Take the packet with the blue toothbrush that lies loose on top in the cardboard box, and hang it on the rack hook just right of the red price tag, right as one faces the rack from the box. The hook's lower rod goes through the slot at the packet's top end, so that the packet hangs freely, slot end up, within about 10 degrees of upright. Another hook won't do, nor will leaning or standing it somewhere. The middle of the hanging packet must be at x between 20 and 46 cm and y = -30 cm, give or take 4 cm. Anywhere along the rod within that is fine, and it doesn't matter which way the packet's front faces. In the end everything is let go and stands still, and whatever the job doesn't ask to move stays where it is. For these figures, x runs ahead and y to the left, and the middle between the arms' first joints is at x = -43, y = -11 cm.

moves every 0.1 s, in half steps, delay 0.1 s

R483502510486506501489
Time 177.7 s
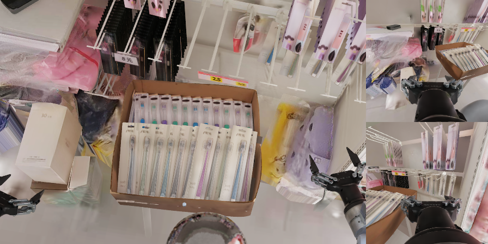C564 R593789374480526594598498521103e595801219 L394792351534560573591498459104e395761210

R464506519472512503489
R442490523472510503481e687354541
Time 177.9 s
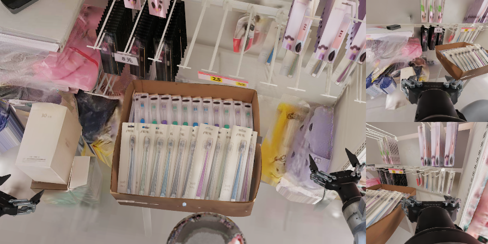C564 R593790376484532593599502517098e601798221 L394792351534560573591498459104e395761210

R441516517462508501487e688332575
R435522514460510502481e650366621
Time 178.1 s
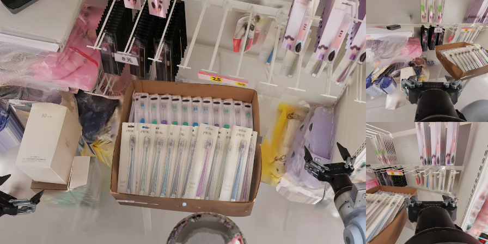C564 R588789378487541590599505512087e617785226 L394792351534560573591498459104e395761210

R433518512462512499487e622370654
R426512509466510499481e604324667
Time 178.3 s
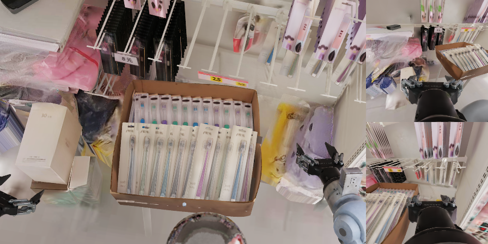C564 R582792380490554584599509506076e632771239 L394792351534560573591498459104e395761210

R430516504470508499486e568212679
R460510502482506496492
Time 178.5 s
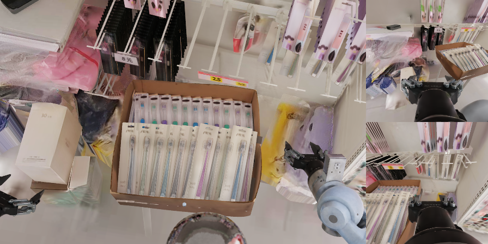C564 R573793380491563577599511502065e641750256 L394792351534560573591498459104e395761210

R470514499482508496487e472288613
R445522495478508500488e449338627
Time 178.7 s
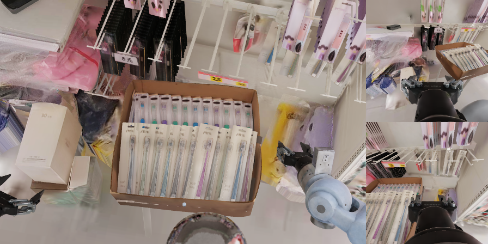C564 R569794380494569572599511498059e642724269 L394792351534560573591498459104e395761210

R437524496478506500492
R439524495480506500487
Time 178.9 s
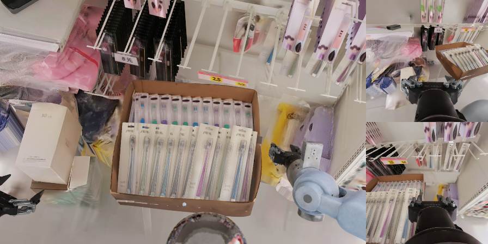C564 R562797379496575566599511494050e636708282 L394792351534560573591498459104e395761210

R438522498480506500489
R441520495482506500493
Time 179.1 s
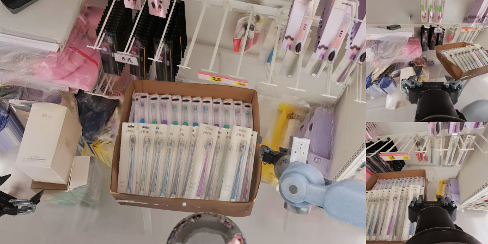C564 R556799378497580560599511490043e630700293 L394792351534560573591498459104e395761210

R464510501490504501500e481508554
R470510501492502501489e494528543
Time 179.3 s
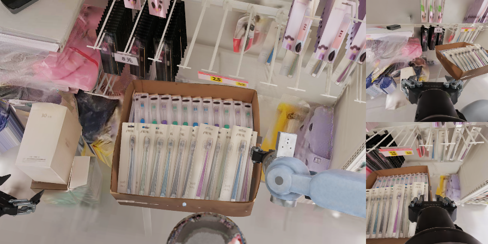C564 R551801378499583556599510488039e625697301 L394792351534560573591498459104e395761210

R466514497490504503489
R468510499490504501492
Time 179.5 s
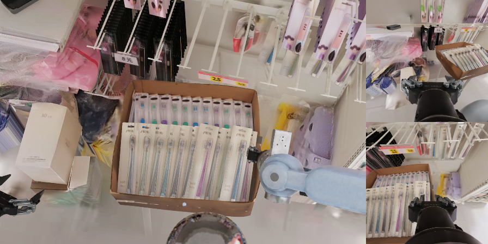C564 R548802377499585553598510486033e624699305 L394792351534560573591498459104e395761210

R476508500492504501500e493526535
R480506502e505542530
